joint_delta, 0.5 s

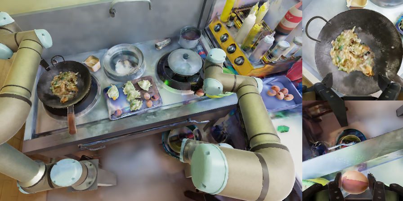R joints 73 -107 126 -109 -90 -5, 368 -342 193, 0 0 -100, 19 98 0, 53. L joints 94 -76 82 -96 -90 -135, 577 549 291, 0 -1 -100, -64 -77 0, 87. Camera -105 -26 1051, 47 -3 -88, -9 -100 -2

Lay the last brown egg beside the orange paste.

R756601440459500672460 L500500500500500500501
